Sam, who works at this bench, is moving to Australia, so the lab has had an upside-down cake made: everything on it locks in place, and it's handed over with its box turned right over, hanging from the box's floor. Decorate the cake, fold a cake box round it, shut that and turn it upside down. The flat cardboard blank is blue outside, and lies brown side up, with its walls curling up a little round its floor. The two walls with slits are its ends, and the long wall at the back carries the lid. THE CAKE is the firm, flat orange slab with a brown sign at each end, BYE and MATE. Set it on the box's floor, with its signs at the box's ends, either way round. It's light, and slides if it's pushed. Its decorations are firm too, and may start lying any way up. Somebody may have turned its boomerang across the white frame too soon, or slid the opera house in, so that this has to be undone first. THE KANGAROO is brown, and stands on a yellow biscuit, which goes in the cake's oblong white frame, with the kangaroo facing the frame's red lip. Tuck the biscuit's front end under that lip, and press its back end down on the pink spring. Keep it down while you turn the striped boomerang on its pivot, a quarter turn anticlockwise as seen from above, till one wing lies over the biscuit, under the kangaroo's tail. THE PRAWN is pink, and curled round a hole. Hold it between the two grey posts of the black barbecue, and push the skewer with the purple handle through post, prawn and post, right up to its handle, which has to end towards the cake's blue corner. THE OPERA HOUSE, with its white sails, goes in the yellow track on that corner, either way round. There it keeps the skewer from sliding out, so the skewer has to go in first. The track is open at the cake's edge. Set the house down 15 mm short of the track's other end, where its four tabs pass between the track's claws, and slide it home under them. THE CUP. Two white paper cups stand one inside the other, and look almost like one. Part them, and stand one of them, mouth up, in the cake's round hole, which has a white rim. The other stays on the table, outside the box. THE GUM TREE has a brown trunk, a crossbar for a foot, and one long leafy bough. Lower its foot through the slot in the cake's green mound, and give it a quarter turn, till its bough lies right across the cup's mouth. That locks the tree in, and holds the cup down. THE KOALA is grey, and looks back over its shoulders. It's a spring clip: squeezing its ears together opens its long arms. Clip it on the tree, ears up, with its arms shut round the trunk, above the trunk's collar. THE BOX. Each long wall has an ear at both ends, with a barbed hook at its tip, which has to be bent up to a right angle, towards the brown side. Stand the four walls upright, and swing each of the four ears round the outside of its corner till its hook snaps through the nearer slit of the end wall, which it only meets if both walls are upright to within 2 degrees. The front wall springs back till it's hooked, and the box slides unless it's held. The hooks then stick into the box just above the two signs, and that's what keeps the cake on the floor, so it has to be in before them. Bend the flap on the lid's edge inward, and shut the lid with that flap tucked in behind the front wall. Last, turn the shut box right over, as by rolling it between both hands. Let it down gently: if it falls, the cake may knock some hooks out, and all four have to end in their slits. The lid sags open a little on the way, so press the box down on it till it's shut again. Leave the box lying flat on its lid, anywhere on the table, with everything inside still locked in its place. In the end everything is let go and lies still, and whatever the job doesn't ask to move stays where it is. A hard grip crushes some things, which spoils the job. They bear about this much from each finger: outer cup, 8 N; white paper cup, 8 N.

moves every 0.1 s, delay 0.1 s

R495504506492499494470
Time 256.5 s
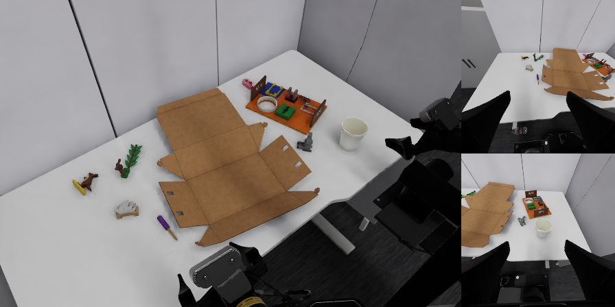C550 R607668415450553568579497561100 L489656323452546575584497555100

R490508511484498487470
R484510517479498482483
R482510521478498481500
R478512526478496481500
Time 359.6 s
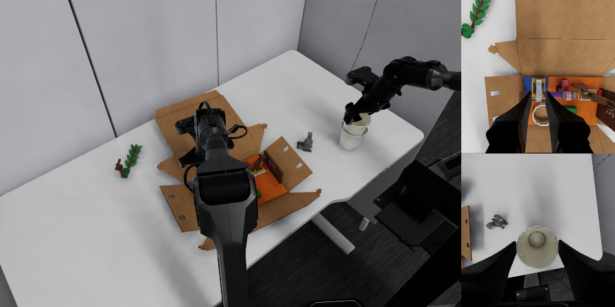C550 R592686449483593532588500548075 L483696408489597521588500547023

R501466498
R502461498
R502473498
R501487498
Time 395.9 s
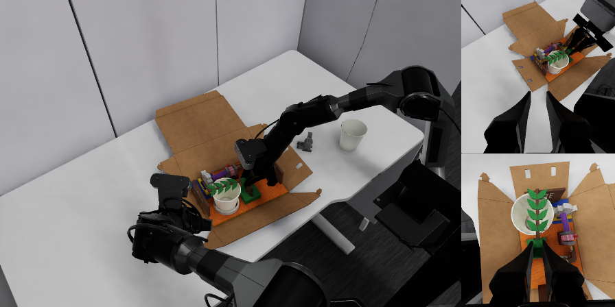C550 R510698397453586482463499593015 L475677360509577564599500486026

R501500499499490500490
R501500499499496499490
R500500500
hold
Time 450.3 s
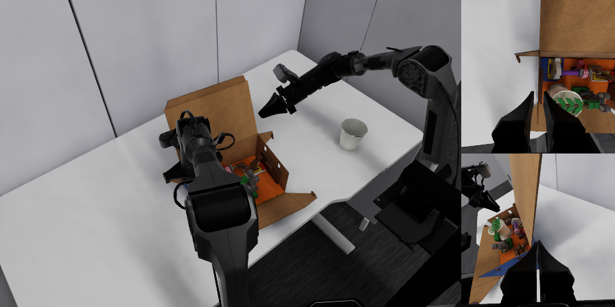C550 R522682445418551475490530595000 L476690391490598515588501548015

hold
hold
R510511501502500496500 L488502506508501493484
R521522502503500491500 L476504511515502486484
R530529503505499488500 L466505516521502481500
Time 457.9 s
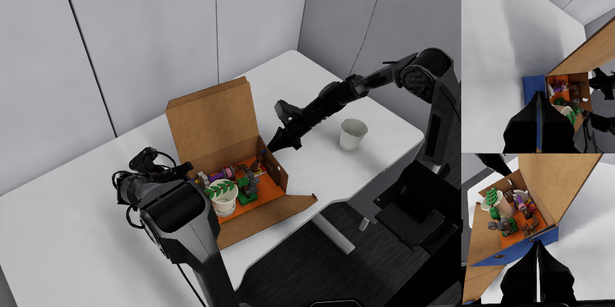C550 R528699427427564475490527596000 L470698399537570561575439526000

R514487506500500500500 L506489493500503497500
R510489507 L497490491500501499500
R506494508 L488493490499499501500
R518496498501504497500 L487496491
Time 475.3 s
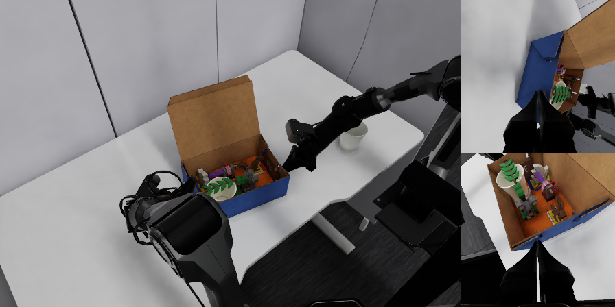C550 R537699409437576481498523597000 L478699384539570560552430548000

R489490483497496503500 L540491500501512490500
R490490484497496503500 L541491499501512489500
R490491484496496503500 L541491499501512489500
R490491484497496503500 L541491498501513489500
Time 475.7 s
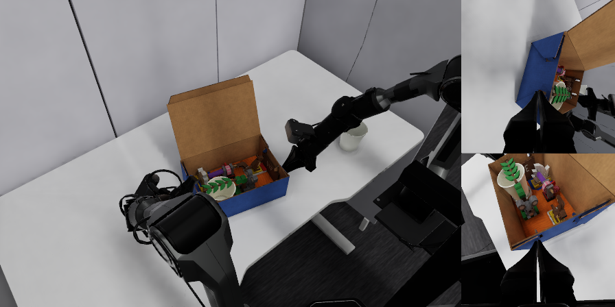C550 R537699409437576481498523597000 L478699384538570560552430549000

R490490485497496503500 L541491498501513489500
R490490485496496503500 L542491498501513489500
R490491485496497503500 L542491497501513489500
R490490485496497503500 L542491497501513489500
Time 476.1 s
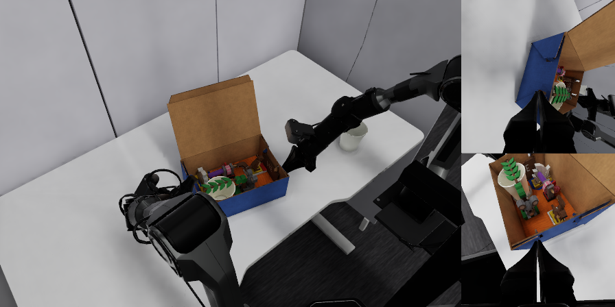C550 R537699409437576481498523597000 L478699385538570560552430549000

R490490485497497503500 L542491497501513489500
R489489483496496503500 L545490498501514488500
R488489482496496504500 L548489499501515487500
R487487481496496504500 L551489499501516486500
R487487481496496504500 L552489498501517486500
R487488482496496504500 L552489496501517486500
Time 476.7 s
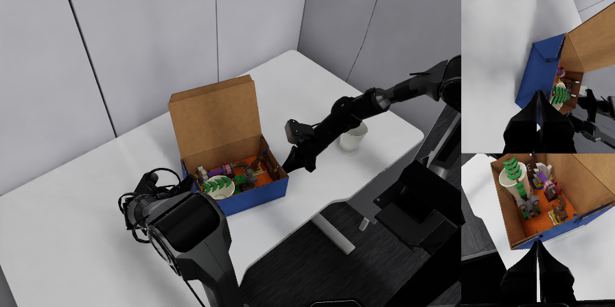C550 R537699408437576481498523597000 L477699386538570560552430549000

R487487482496496504500 L553489495501517486500
R487487483496496504500 L554489494501517486500
R487488483496496504500 L554489494501517486500
R487487483496496504500 L554489494501517486500
R487487483496496504500 L554489494501517486500
R488487483496496504500 L554489494501517486500
R488487483496496504500 L554489494501517486500
R494486488497497503500 L546488493501515488500
R501485494498498502500 L538488492501512490500
R507485499499499501500 L531488492501510491500
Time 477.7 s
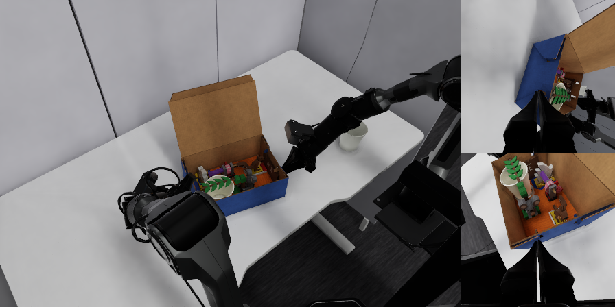C550 R537699408438576481498523597000 L477699386539570560552429549000

R512484504500500501500 L523488491500508493500
R508486502 L512489491500505496500
R504490500 L501492491500502499500
R494482491508498499500 L492494491500500502500
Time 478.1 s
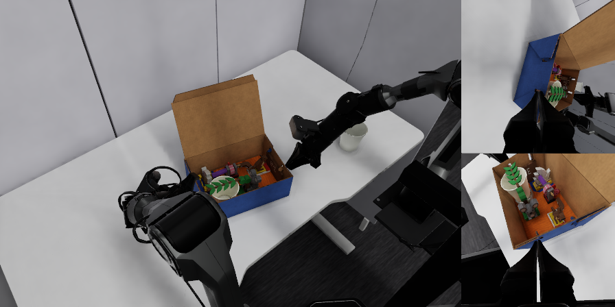C550 R540696409438576481498523597000 L480696385543568560550427547000

R486472484517497498500 L485495491499498504500
R482474481521497497500 L487497492499498503500
R482483485522498498500 L491498494
R480490487523499499500 L494481506502502506500
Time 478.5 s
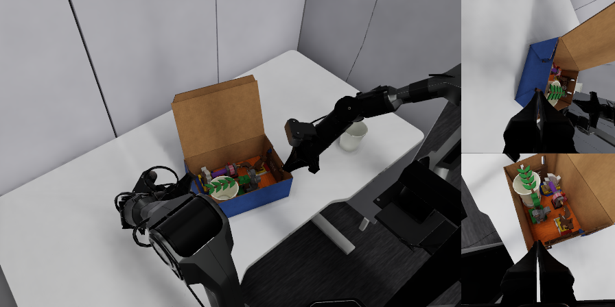C550 R536691402442581488493510599000 L478695384541568560550428548000

R478492486525498499500 L496463518505505509500
R475493483527498499500 L497449526507507512500
R473495482527497499500 L500445528508509512500
R475497482526498498500 L501445528507509512500
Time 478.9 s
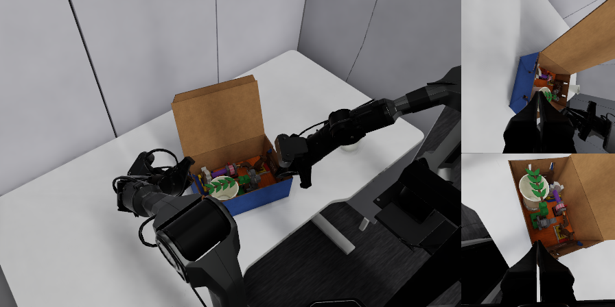C550 R530689396446584508489484598000 L475683391537568563558430541000

R477499483525497498500 L501446527507508512500
R480500484523498498500 L500447527507508512500
R481501485522497498500 L500447527507508513500
R482518486519498498500 L499452530507508513500
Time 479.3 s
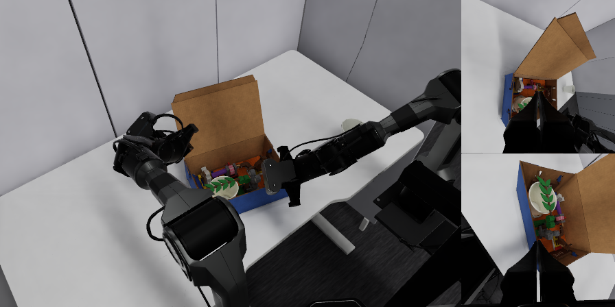C550 R523690389449581528483459590000 L476665403535566567570434528000

R484535487517498499500 L499461532507508513500
R489529493511499500500 L498471538508509515500
R493514497506499501500 L497476543509510517500
R496500500502499502500 L496485550511511519500
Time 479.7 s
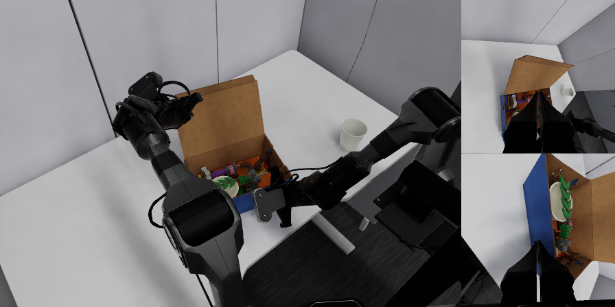C550 R519700384450578539479446581000 L476650416533563571581443513000

R497496501 L496492555513512521500
R497496500 L495498558514513523500
R497497500 L493500561515513524500
R498497500 L492501540510508517500
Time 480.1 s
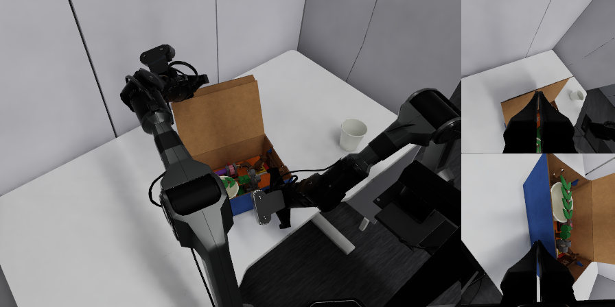C550 R519700384450577540479445581000 L477647435532559575591460492000

R498498500 L492501519505503510500
L493500504502500505500
L493499500501499504500
L493500499501499503500
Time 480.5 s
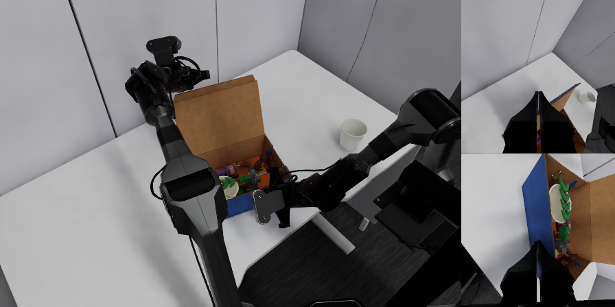C550 R518700385449576540480444580000 L477647442531557576594469485000

L493500499500499503500
L494499499
L495499499
L496499500
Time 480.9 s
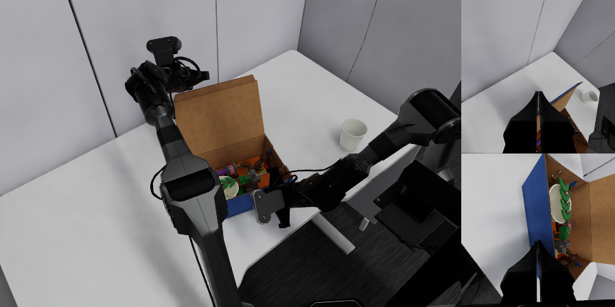C550 R518700385449576540480444580000 L476648442530557576595471485000

L497498500
L497498500
L498498500
hold
hold
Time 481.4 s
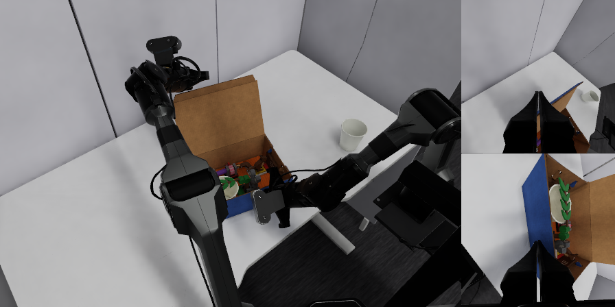C550 R518700385449576540480444580000 L476647442529557576595472485000

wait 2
L504509504
L508517508
L509517502
L514514495
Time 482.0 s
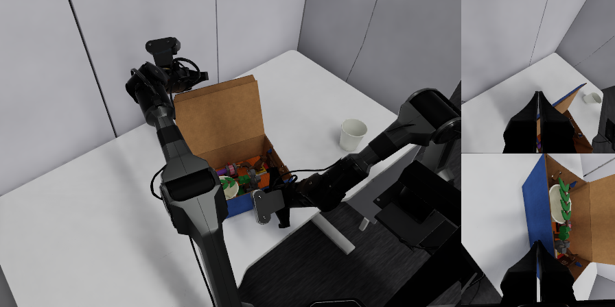C550 R518700385449576540480444580000 L475650443527557577595473487000

L516506488
L516500485
L516502484
L517505485
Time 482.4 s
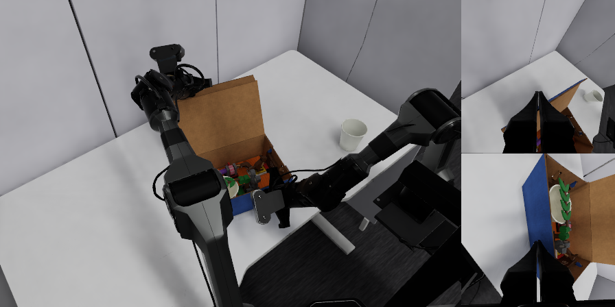C550 R518700385449576540480444580000 L477651439527558577596473487000

L516511487
L516516488
L515520491498503498500
L515523493496503498500
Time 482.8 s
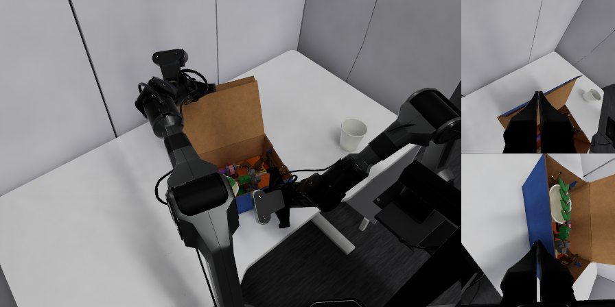C550 R518700385449576540480444580000 L479651436526555579596474487000

L515525495494504497500
L516528495493505497500
L516531494492506497500
L517533493491506497500
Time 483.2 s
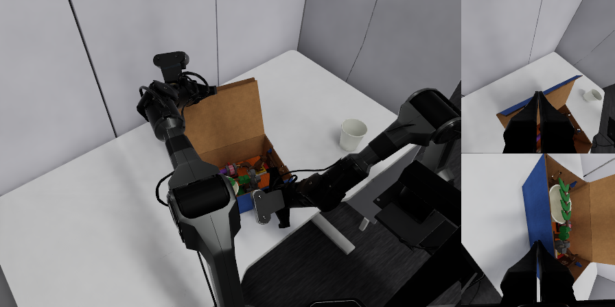C550 R518700385449576540480444580000 L480652435525555580596475487000

L516531494492505497500
L515528495493505497500
L514525496493504497500
L513522497494504497500
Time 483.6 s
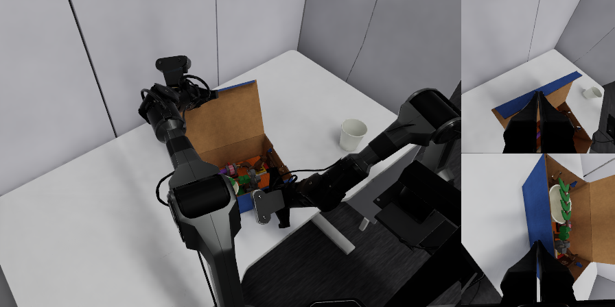C550 R518700385449576540480444580000 L481654434526557578596475486000

L509512496497503497500
L505502496499501498500
L501494488
L497488480
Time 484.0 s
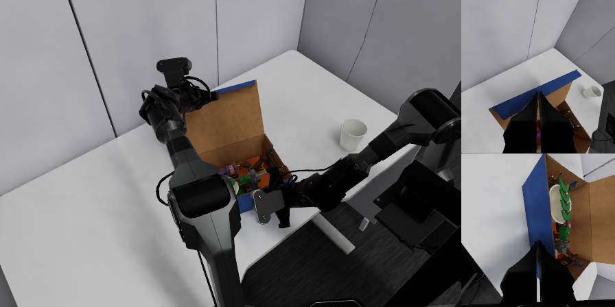C550 R518700385449576540480444580000 L481655434527557578595474486000

L498489481
L498491488
L499495495
L501497497
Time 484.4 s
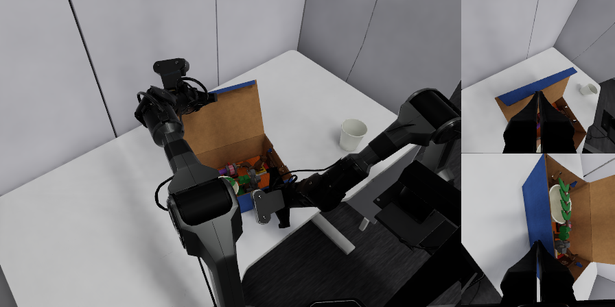C550 R518700385449576540480444580000 L480653429528558577595473486000

L501497497
L501497497
L501497498
L501497499
hold
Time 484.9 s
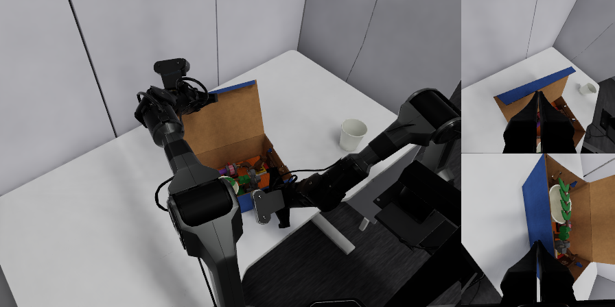C550 R518700385449576540480444580000 L481652429528558577595473485000

hold
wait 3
L508512495495500501500
L516525490490501502500
L515526490489500503500
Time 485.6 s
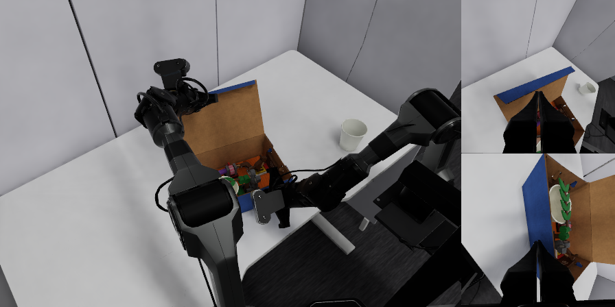C550 R518700385449576540480444580000 L482653428529559576595472486000

L519531489488501504500
L520533488487500505500
L517528490489500504500
L517529490488500505500
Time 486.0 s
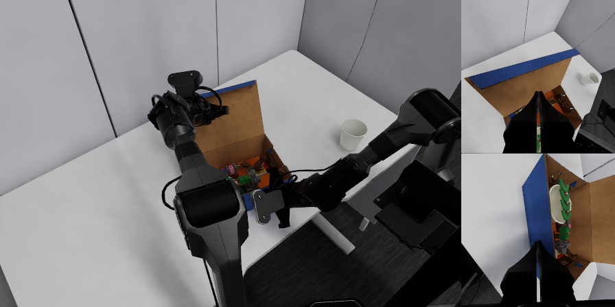C550 R518700385449576540480444580000 L488663423528570566595473488000

L518531489487500505500
L516527491489500505500
L517530489488500505500
L519534488487500505500
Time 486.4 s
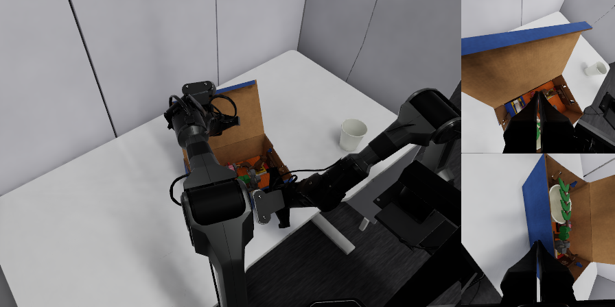C550 R518700385449576540480444580000 L494671419526578556596475490000

L517530490489500504500
R498485502500499500500 L517532490488500504500
R497470503500497500500 L518535489487500505500
R497466504501496500500 L517534489487500504500
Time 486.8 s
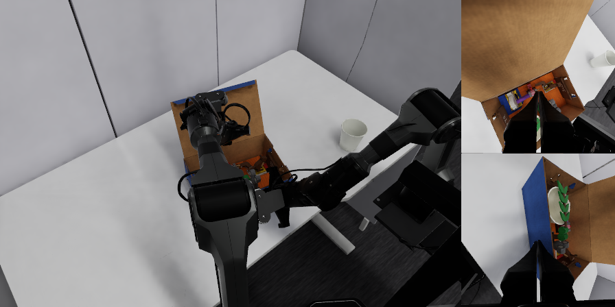C550 R517697384448576539479444581000 L499679416523585547597478493000

R495478511501494499500 L517538488487500504500
R492491516501492498500 L516540488488501504500
R491498515501491498500 L514537490489501504500
R492504510500493499500 L509534494492501503500
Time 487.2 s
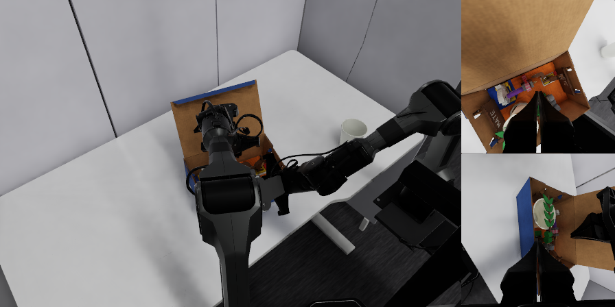C550 R515689387445575536473443578000 L505689412521591535598480495000

R495507507500496499500 L505530497496500503500
R498510506 L502527499498500503500
R500510506 L501519501
R501512506 L501516502
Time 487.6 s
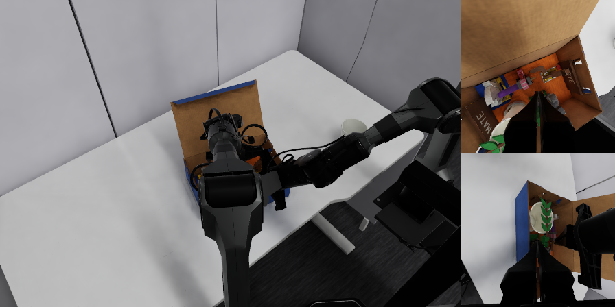C550 R512689389443575533470443577000 L507697410519593530598481496000

R501514505 L501515502
R502515506 L501516502
R502515506 L501516502
R502515506 L501516502
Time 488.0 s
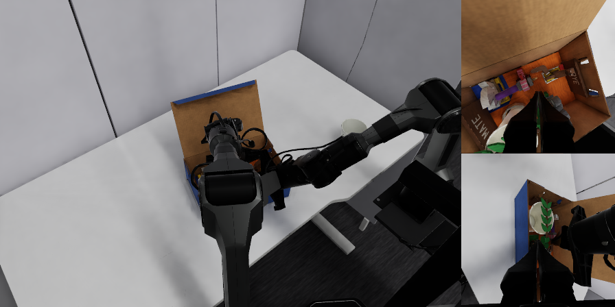C550 R512690390442575533470443576000 L506701410519594530598482497000

R502514505 L502515502
R502514505 L502514502
R502512505 L502511502
R503511504 L503508502
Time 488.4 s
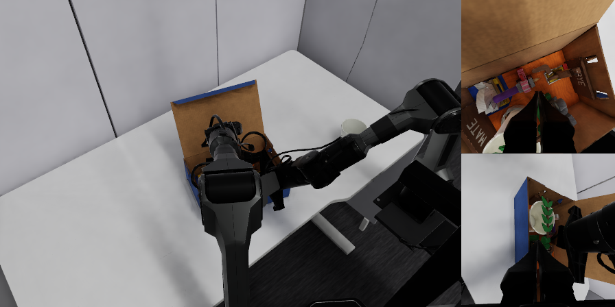C550 R512692390442575533470443576000 L506703410518594530598482497000

R503510504 L503506502
R503511504 L503506502
R503510504 L503506502
R503508503 L503506502
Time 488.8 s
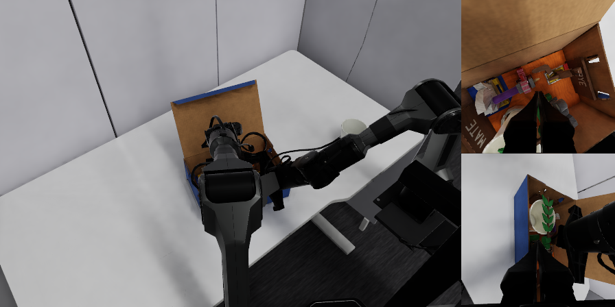C550 R512693390443575533469443576000 L506704410518594530598482497000

R502505502 L502505501
R500502500 L501503501
L501501500
hold
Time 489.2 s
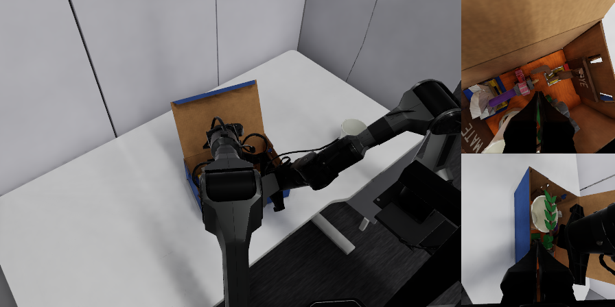C550 R512694391444576533469443576000 L507705410518594530598483496000

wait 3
R500500499 L497501500
R501501497 L496502500
R501501496 L495502502
R502502495 L495501504
R502502496 L494500505501499500500
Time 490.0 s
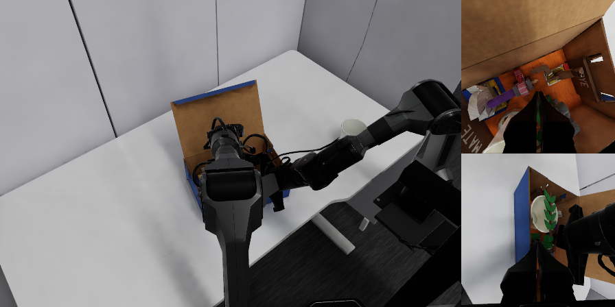C550 R512694391444576533470444577000 L507706410518594529598483495000

R502502497 L494497507
R503502498 L493496509
R503502499 L493495510
R502502499 L494495508
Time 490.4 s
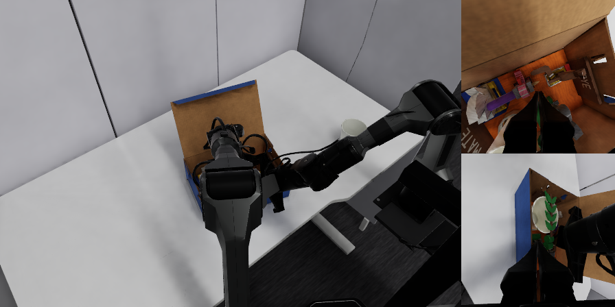C550 R512695390444576533470444577000 L507706411518594529598483495000

R502501499 L495496505
R502501499 L495496504
R501501499 L495496504
L495496504
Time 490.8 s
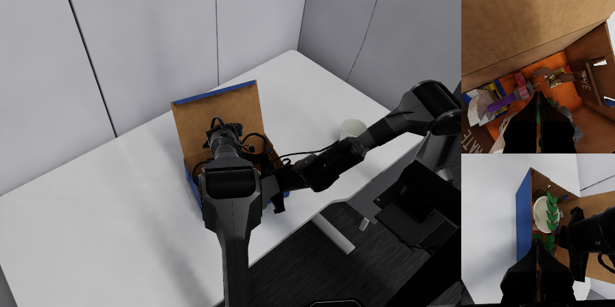C550 R513695390444576533469443576000 L507706412518594529598483495000

L495496504
L495496504
L496497503
L497498502
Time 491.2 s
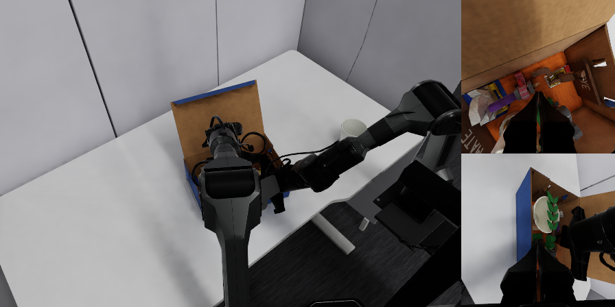C550 R513695390444576533469443576000 L506706412518594530598483495000

L498499501
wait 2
R501495498 L500498499
R502489496 L501497498
R502489495 L501485499
R501490496 L500472501
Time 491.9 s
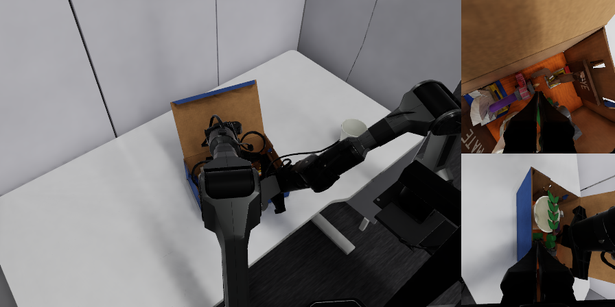C550 R513694390444576533468443576000 L506705413518594530598483495000

R499491498 L498453505501500500500
R498492499 L497442507502501500500
R495494500492498499500 L497437505504500499500
R492495501486497495500 L497437502507499499500
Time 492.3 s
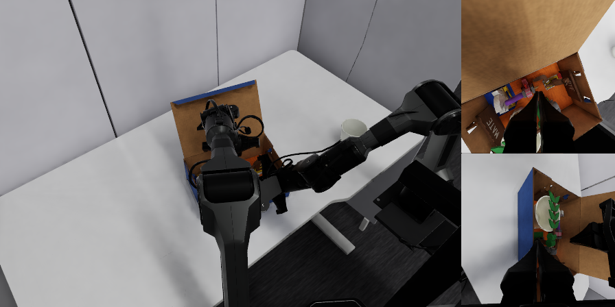C550 R514694389445577533467444576000 L504691417518592534598482496000

R489497502481495492500 L498436500509498498500
R487497502479494492500 L498434500510498498500
R487500502479494492500 L496437503511497496500
R488504503480494492500 L493441506511496495500
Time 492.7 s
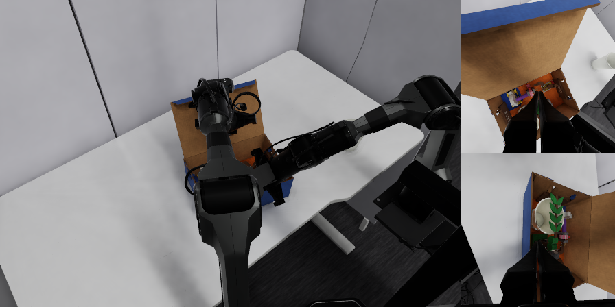C550 R512693389452586515460463584000 L500669419517587545598482496000

R492509503487496495500 L487452512511493492500
R496513503493498497500 L481460517510492491500
R496513502 L472473524510489488500
R494511502 L466485531509488486500
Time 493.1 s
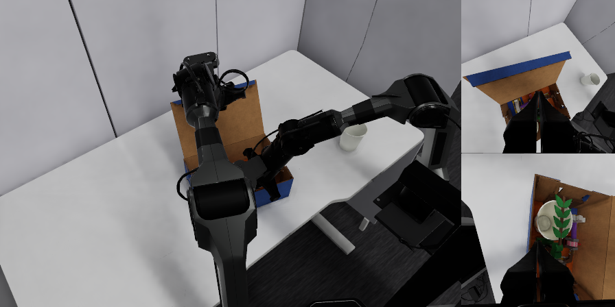C550 R510696389458591500454478586000 L493652424518578559597477502000

R492506503 L463497534507487485500
R490503503 L463502535507487485500
R490501504 L462513537504485483500
R490500504 L460522540502484481500
